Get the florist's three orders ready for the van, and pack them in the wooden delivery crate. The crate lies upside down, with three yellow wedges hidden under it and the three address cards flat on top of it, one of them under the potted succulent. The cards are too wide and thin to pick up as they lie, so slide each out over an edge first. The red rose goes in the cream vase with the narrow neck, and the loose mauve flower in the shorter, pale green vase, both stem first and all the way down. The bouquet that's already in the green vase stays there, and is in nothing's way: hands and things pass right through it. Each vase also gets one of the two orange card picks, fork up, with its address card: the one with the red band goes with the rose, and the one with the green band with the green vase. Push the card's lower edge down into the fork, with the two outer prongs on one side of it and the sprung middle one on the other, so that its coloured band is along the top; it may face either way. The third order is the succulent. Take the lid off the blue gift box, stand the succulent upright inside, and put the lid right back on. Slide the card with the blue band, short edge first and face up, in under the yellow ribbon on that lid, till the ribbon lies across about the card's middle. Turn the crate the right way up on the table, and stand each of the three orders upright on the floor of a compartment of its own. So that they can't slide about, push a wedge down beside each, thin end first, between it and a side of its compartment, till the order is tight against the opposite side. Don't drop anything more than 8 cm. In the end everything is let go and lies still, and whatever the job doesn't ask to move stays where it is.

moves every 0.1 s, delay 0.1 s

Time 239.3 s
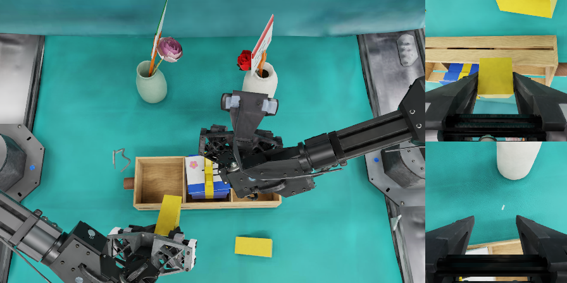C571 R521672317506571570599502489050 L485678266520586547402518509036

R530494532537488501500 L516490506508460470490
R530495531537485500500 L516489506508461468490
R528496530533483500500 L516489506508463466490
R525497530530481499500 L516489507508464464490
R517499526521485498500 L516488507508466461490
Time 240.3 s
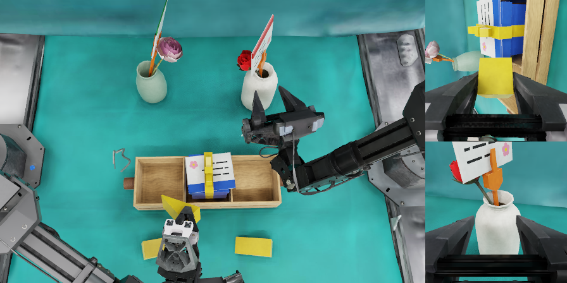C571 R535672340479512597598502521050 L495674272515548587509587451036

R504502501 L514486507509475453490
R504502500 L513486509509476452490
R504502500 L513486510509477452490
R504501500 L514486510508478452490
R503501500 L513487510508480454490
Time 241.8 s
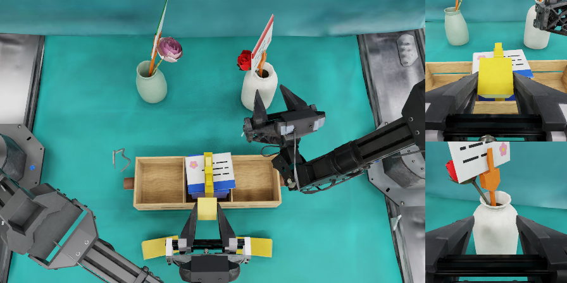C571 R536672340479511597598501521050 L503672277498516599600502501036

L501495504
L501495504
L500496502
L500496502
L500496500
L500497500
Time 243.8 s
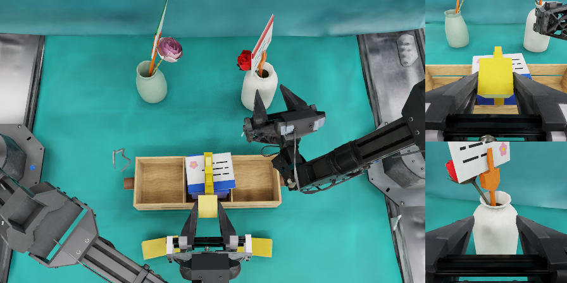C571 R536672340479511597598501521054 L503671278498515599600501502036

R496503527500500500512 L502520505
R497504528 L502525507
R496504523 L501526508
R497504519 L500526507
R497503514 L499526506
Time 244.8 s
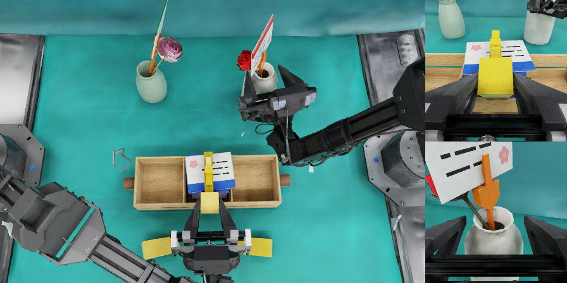C571 R534674353478511597598501522070 L504681281498515599600499502036

R498500502 L498514502
R498500501 L499512502
R498500501 L499513502
R498500501 L499513502
L499510501
L499508500
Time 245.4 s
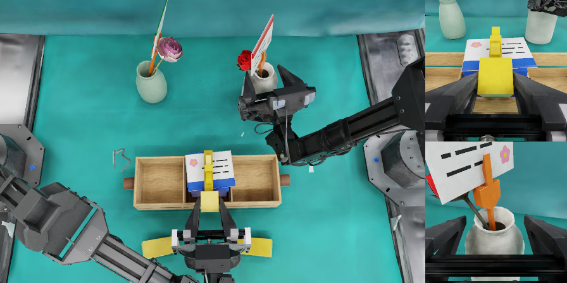C571 R534674353478511597598501522070 L504682282497514599600500503036

L498507500
L499507500
L499507500
L498507499
L499507500
L499507500
L498507499
L499507500
L499506500
L498507500
L499507500
R500500500500501500462 L498507500500500501521
R500500500500500500462 L498507500500500501521
R500501500500500500475 L499504499500500501515
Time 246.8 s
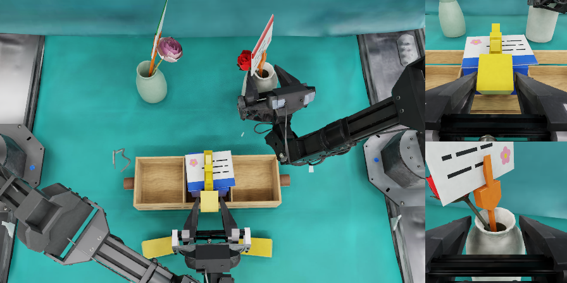C571 R533674353479511597598502521050 L503684282497514599600501503047

R500500500500500500490
R500500500500500500490 L500497499
R500500500500500500490 L500496499
L501496499
L501497499
L500497499
L501489489
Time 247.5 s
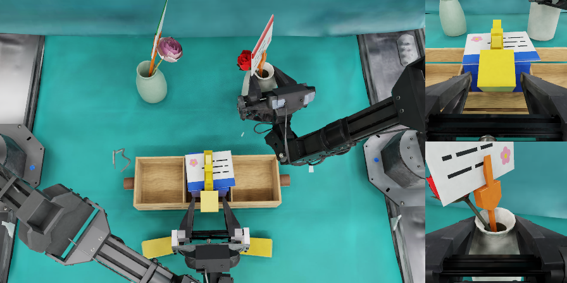C571 R533674353479511597598502521043 L503685282496514599600501503056

L501480480
R500486500 L499475475501501500500
R501471500 L498476475
R500459500 L493474493505503502500
R499453500 L488472511508504503500
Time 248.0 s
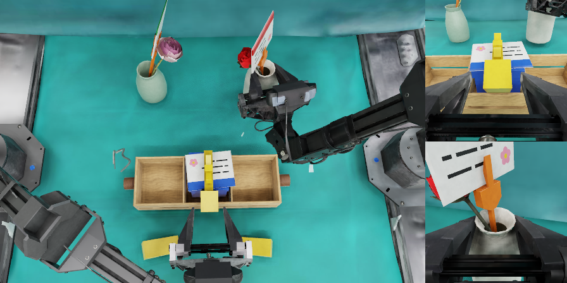C571 R534670354479512597598500521043 L503676275497512599600503503056

R497458493501495502490 L482467531509506503500
R495460486501491502490 L478462542509508500500
R492471470501480501490 L475466551506509498500
R491482456501472500490 L472472556504508498500
R489489445501466500490 L470481558502508497500
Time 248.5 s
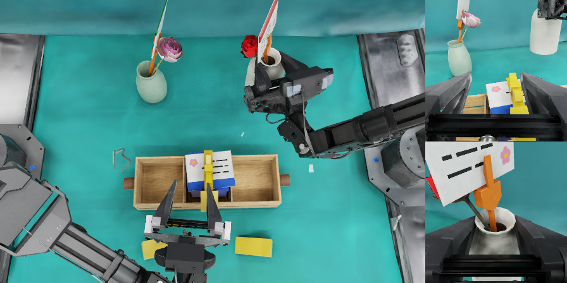C571 R533655348467512594594501533043 L494664288509499600599506492056

R489492440501464500490 L469489559501507497500
R490493438501464501490 L469500559499506497500
R490493437501464501490 L469508559497505498500
R490494435501464501490 L469518557496503499500
R491494433500465501490 L469524555496501500500
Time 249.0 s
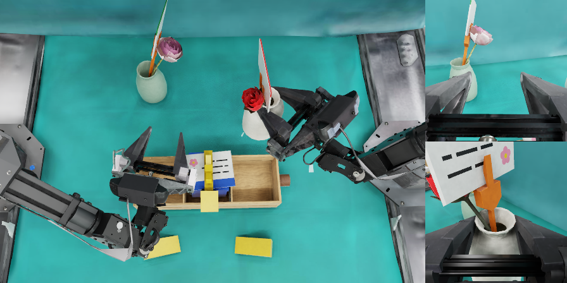C571 R529653323425512565565501576043 L481661313519500598598499481056

R491495433500467501490 L470531552496499502500
R492496434500469501490 L470535550495497503500
R495501450501477501490 L473537546495496503500
R497506465501484500490 L476536542495495503500
R498507483501492500490 L483528534497496504500
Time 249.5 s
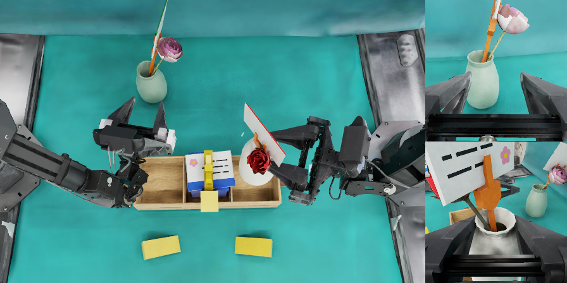C571 R526652298405511528528503596043 L470673334517508598599497484056

R499510491502496499490 L489522527499498504500
R500507495502498500490 L493515518500499504500
R501504496 L495511513500499503500
R501501496 L495509508500499504500
R500501496 L494508505500499503500
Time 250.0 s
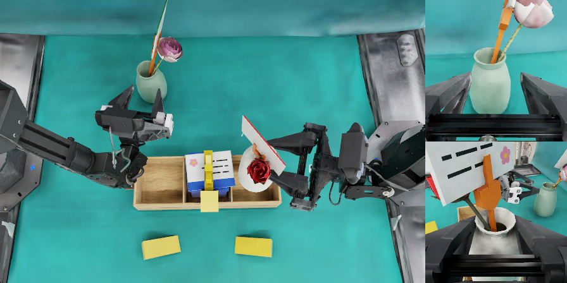C571 R526654296404511524524502597043 L468678343515510598599497485056

R500502496 L494508503500499503500
R500500496 L494507503500499503500
R500500497 L494507503501499503500
L494507503501498503500
L495505502
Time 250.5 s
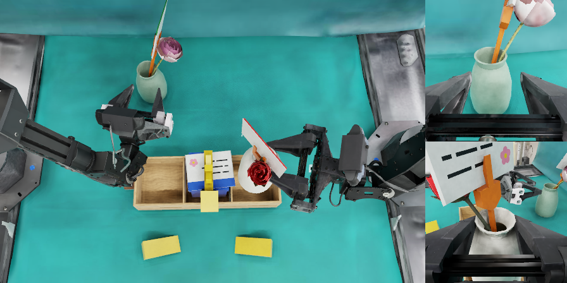C571 R526654295403510523523501597043 L467679344515510598599498485056

L496503501
L497502502
hold
hold
hold
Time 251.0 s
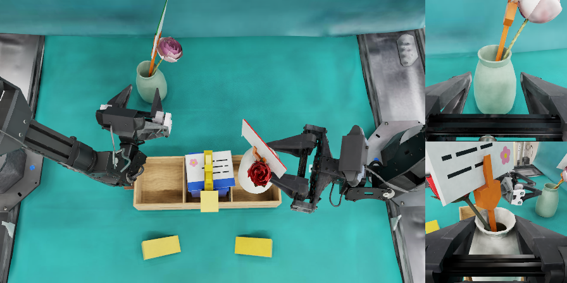C571 R526654295403510523523501597043 L466680344513510599599500487056

hold
R500505500 L501501510500500500515
R500512500 L502503521500500500515
R500515499 L502503528500500500508
R500517499 L503503527
R501521499501500501490 L504503522
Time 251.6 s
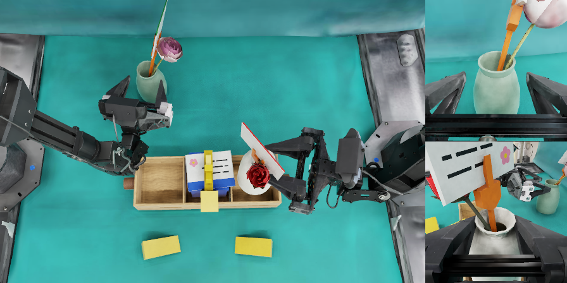C571 R526658295403511523523501597043 L466681351512510599599500488070

R500524500 L504502518
R500524500 L504501513
R500522501 L505501509
R498516502 L505500505
R497511502 L505499502
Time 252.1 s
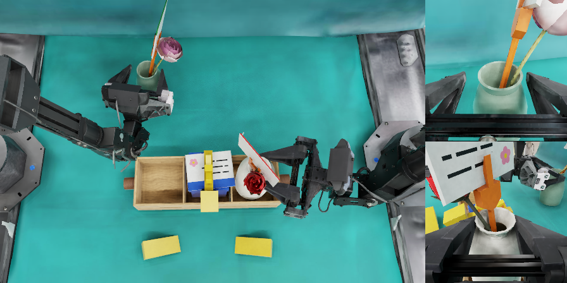C571 R525668294403510522523501597043 L466682358512510599599501487070

R496507503 L505499500
R494504504 L505499499
R494503504 L504498499
R495504503 L504499499
R496502503 L504499499
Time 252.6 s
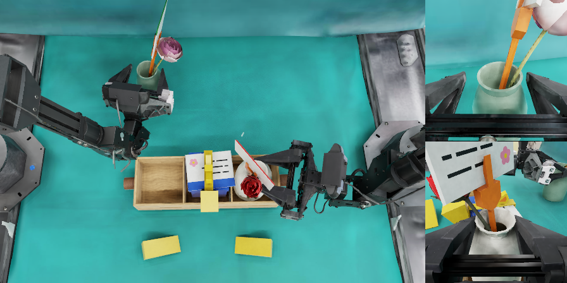C571 R524673294403510522522500598043 L467682358513510599599501487070

R498501503 L503499499
R498501503 L502499499
R499502503
R498501503
R498501503
R499501503
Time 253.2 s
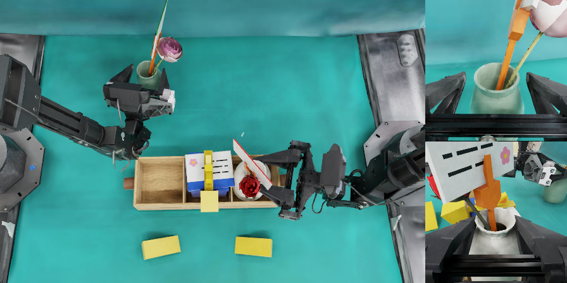C571 R524673294403509522522500598043 L468682358513510599599500487070

R500500502
hold
hold
R500500501500500499524 L500499500500500500462
R500500501500500499524 L500501500500499500462
R500498501501500500517 L500499500500500500476
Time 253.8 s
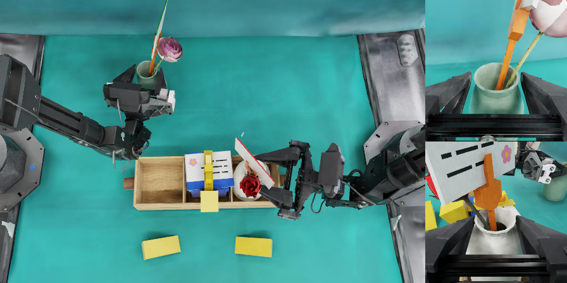C571 R523673294403510523523501597056 L468682358513510599599500487054

R500497500 L499500500500500500482
L500500500500500500482
L500500500500500500482
hold
hold
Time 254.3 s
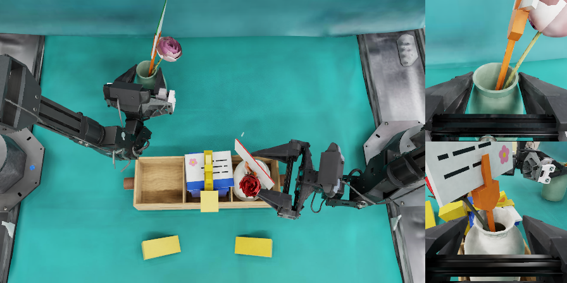C571 R523673294403510523523501597066 L468682358513510599599500487051

hold
R516499496498500495500
R531498491497500489500
R539501488502498484500 L500485500
R539504486507496482500 L499469500
R532509489518494481500 L499457500
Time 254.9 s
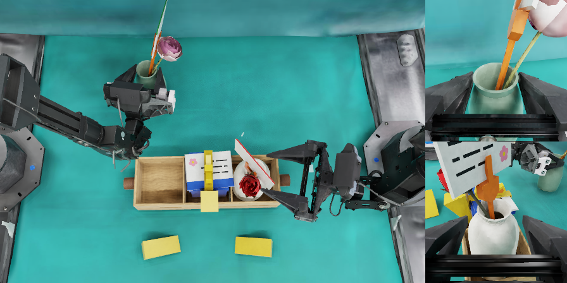C571 R532671292405521523523496597066 L468680358513511599599501487051

R525512489527490480500 L499452499
R520514490532488480500 L500459490500506500490
R517513490534486480500 L503464482501511500490
R515513488534485480500 L506477464501522501490
R514513488533484480500 L510486451502530502490
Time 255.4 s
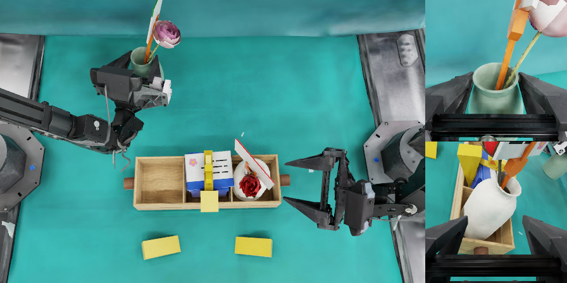C571 R542674289410537522499447585066 L469664354521511597598501479051

R511511485531483481500 L512491441502535502490
R509509484530482481500 L513493437502537500490
R507509482529481481500 L513493436501536499490
R506509482527481481500 L511495435500536500490
R505509480526480481500 L511495434500535499490
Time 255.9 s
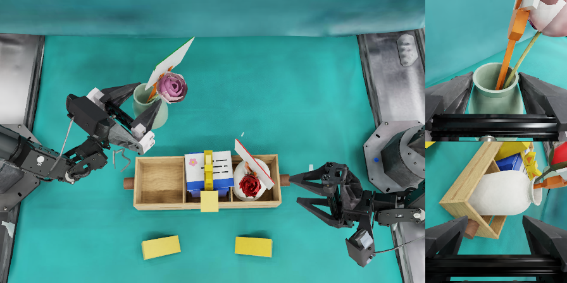C571 R547677284417550522460417539066 L475660328566510574574502433051

R504509480525480481500 L511495434500533499490
R503509479524479481500 L511496434500531499490
R502509479523478481500 L511496435499530499490
R500509478521477481500 L507501451500523500490
R499510478520477481500 L504506466500516500490
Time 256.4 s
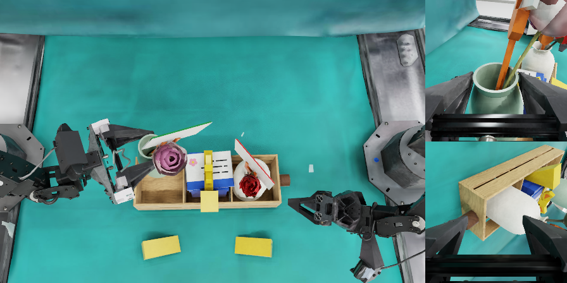C571 R548680278426564521433427484066 L480659300593511535535500406051

R497510478519476482500 L502509484501507500490
R496510479518476482500 L501511494501503500490
R495509478517474483500 L500507498
R494509478515474484500 L499505499
R492509477514473484500 L500503500
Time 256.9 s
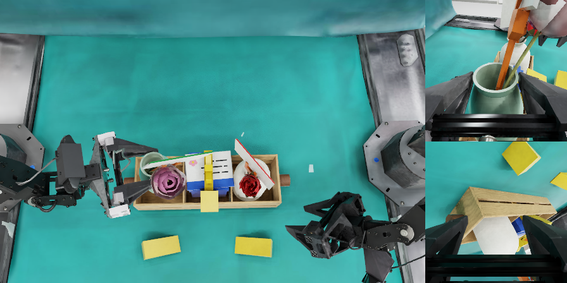C571 R548684270437576518434461436066 L481661294596510525525499403051

R491509476513472485500
R489509476511471486500 L499502500
R488509475510471487500 L500501500
R486508477508473490500
R486509478506476492500 L500502500
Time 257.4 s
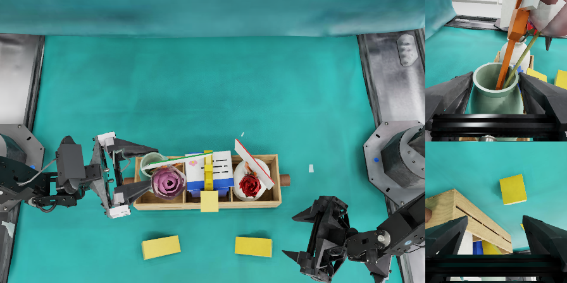C571 R544687262449585511468492406066 L481662294596510525525499403051

R487511483503483495500
R487513487501489497500
R489512492500495499500
R491510495
R494506495
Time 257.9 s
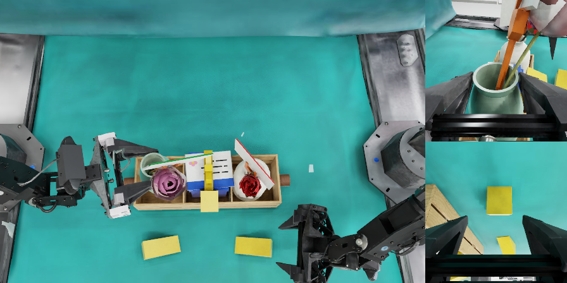C571 R540692258453588506488501401066 L481662294596510525525500403051

R495503495
R496501494
R497500495
R497501495
R497501495
